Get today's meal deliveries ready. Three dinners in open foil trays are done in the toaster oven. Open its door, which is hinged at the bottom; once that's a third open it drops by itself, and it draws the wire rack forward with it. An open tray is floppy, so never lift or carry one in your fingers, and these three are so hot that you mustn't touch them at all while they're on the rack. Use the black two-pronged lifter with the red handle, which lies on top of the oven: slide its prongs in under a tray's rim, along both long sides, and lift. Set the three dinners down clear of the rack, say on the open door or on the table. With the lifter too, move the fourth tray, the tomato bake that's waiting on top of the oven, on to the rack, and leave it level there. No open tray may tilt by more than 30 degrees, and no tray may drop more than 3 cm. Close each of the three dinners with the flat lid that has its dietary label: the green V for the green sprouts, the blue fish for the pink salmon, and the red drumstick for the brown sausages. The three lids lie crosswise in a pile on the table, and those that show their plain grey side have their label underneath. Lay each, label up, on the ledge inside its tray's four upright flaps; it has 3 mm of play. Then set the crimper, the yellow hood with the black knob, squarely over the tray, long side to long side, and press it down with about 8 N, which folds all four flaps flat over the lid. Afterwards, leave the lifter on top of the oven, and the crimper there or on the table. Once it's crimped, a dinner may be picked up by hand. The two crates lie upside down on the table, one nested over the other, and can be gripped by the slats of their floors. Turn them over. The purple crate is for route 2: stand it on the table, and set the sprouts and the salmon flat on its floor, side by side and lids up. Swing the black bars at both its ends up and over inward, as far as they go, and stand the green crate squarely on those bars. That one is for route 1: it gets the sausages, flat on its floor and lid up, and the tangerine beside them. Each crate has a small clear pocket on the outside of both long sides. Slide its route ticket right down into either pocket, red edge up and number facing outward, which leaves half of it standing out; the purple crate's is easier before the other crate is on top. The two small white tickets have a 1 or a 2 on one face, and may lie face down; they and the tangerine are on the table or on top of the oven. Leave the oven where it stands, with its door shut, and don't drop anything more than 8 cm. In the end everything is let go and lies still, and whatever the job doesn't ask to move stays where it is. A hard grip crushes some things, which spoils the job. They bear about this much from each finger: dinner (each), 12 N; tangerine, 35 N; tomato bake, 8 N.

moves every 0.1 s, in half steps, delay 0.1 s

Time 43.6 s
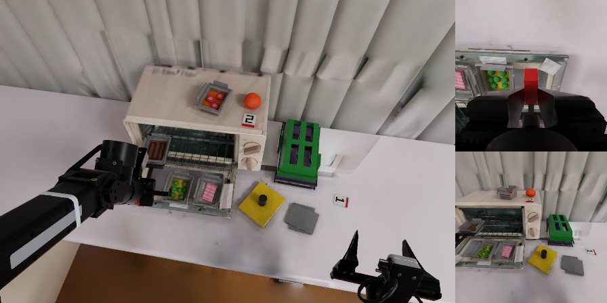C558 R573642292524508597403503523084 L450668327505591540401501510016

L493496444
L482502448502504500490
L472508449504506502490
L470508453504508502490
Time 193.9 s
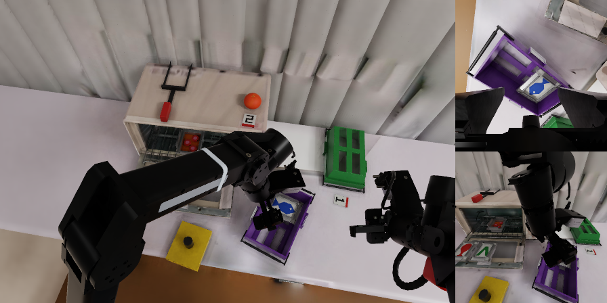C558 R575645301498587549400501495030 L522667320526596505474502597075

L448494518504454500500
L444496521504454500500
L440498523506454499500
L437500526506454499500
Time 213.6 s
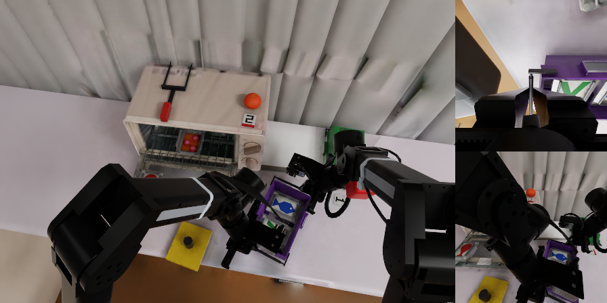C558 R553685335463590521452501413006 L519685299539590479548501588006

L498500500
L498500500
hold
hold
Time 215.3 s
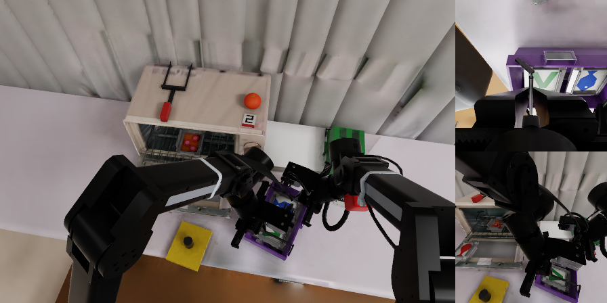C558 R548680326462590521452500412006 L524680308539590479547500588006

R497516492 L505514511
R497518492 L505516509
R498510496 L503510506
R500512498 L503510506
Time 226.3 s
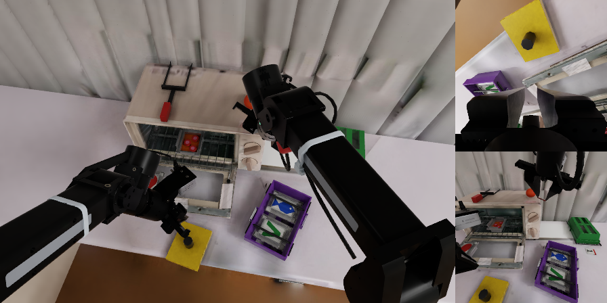C558 R524639350504588548420474554029 L477664311543589515434520572016

R526494479494530531500
R524496479494530531500
R526496479494530531500
R526498479494528531500
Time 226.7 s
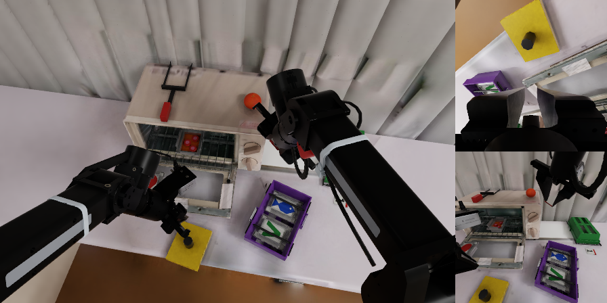C558 R528642345494592539437466570029 L477664311543589515434520572016

R524498479494528531500
R522500481494530531500
R522500481493530529500
R522502481493530529500
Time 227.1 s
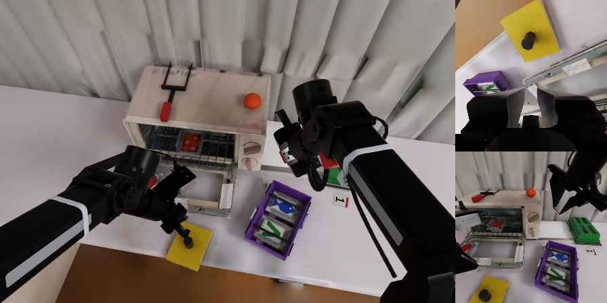C558 R533645338483593532458464583029 L477664311543589515434520572016

R522502481495528529500
R522502483495528529500
R522504483495530529500
R520506483493530529500
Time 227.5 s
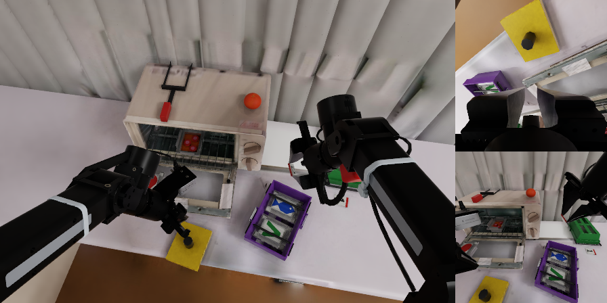C558 R537648333470591528481466592029 L477664311543589515434520572016

R520508481493528529500
R520508481493528529500
R520510481493528527500
R520512483493528527500
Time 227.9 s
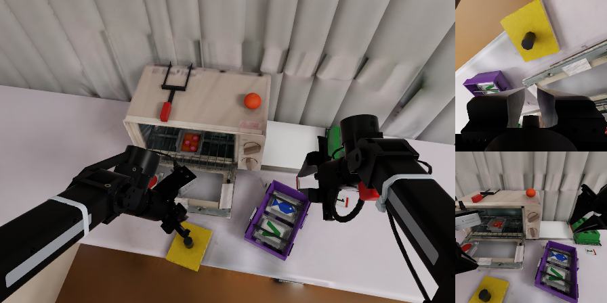C558 R542653326457586526508475597029 L477664311543589515434520572016

R520514483493528527500
R520516483493528527500
R520518483493528527500
R520518483493528527500
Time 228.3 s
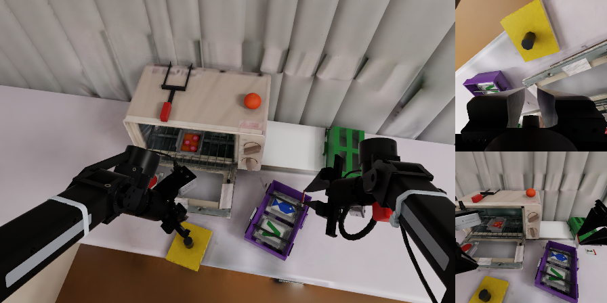C558 R546659320446580526529488595029 L477664311543589515434520572016

R518518486495526527500
R517516488497524523500
R513512494498518516500
R510510503501510508500
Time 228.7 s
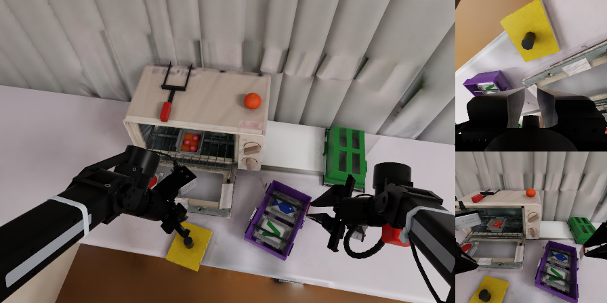C558 R548664316438573530543499590029 L477664311543589515434520572016

R507510507502504502500
R505510509
R505508509504504500500
R505508509506504499500
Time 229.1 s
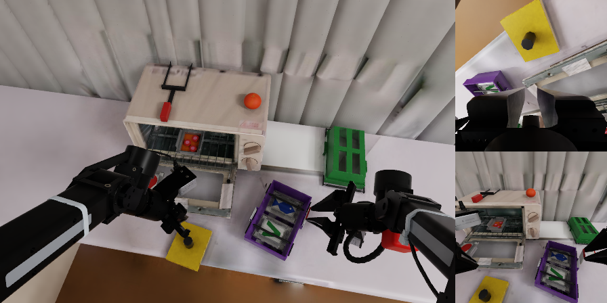C558 R549667315437571530546502589029 L477664311543589515434520572016

R505508509
R505506509
R505502509
R505496509
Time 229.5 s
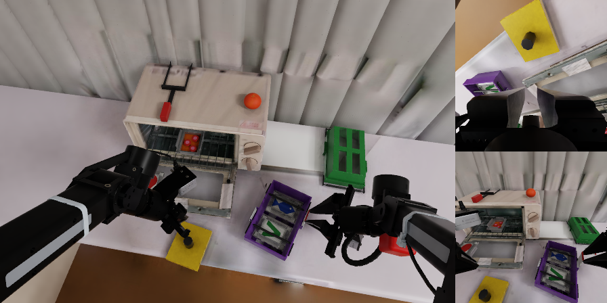C558 R549670315436571531546502589029 L477664311543589515434520572016

R505492509
R505492509
R505492509
R505492509
R505494509
R505496507
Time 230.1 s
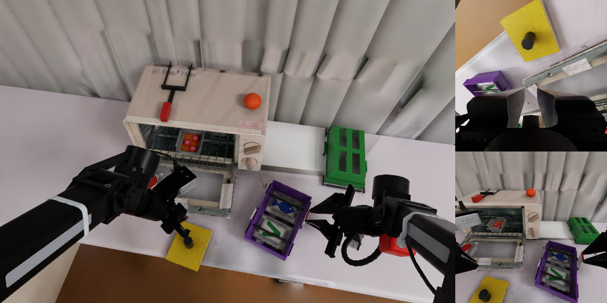C558 R549670316437570532547501588029 L477664311543589515434520572016

R502498504
hold
hold
hold
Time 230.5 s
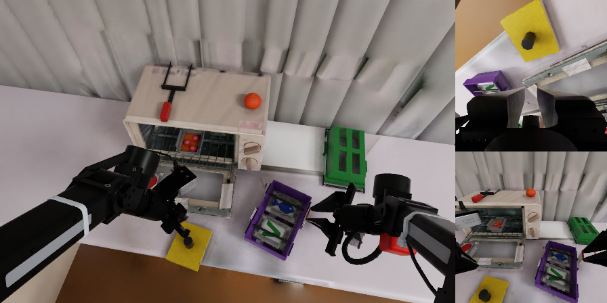C558 R550669316437570533547500588029 L477664311543589515434520572016

hold
R500506500
R498512502502500498500
R498518500
R500520498
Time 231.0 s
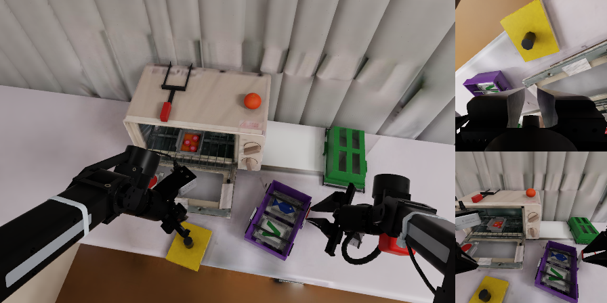C558 R550670317438571534547499588029 L477664311543589515434520572016

R500520498
R500520498
R500516498
R500514498
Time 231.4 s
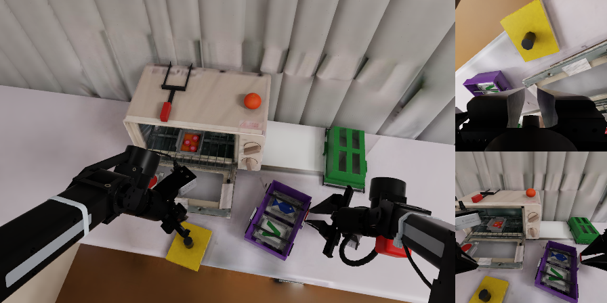C558 R550674317438571534547499588029 L477664311543589515434520572016

R500516498
R500520498
R500514498
R500508498
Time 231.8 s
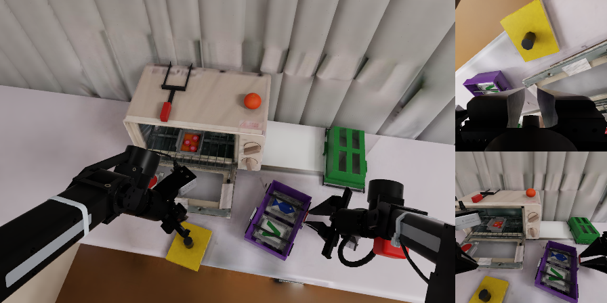C558 R550676317438571534547499588029 L477664311543589515434520572016

R498504498
R498504496
R500502496
R500502496
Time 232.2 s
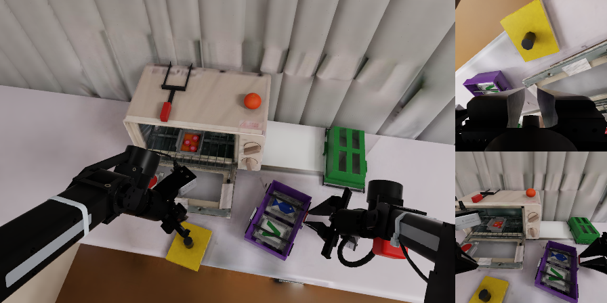C558 R550677317438571534547498588029 L477664311543589515434520572016

hold
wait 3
R500502498498500500514
R500502500500500500512
R500500500500500500507
